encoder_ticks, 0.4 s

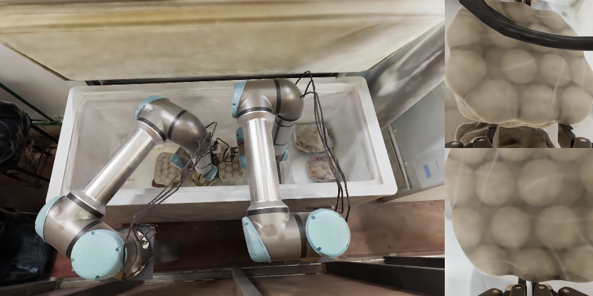R joints 92 -2 101 -178 -96 93, 415 -189 143, -19 -11 -98, 98 -7 -18, 7. L joints 56 5 85 -180 -118 -124, 422 -21 127, -29 -38 -88, -96 10 27, 68. Camera -16 -27 1529, 36 -2 -93, -9 -100 -1
3092,2020,3197,25,953,3107,7,2680,2108,3014,-1,701,637,68

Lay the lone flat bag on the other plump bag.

3136,1998,3196,50,969,3148,7,2709,2084,3048,-6,695,673,68
